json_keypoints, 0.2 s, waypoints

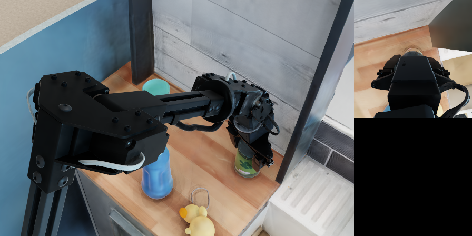R 403 -14 49, 19 -6 -98, -28 -96 0, 43. Camera 30 -177 610, 49 41 -77, 64 -77 0
{"arm": {"points": [380.3, -7.5, 167.0, 412.2, 15.6, 49.4, 394.3, -44.5, 49.4]}}

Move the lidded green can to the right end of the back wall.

{"arm": {"points": [379.9, -11.4, 163.5, 414.5, 15.5, 46.3, 393.3, -52.2, 46.0]}}
